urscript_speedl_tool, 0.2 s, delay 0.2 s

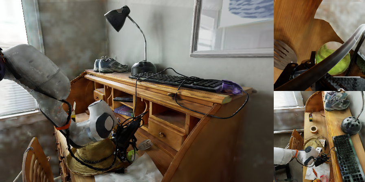R -21 486 639, 47 87 14, -51 40 -76, 68. Camera 524, 0 22 98, 100 0 0

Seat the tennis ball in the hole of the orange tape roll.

speedl(in_tool([0.001, -0.002, -0.002, 0.00, 0.00, 0.00]), a=5)
rq_move(47)
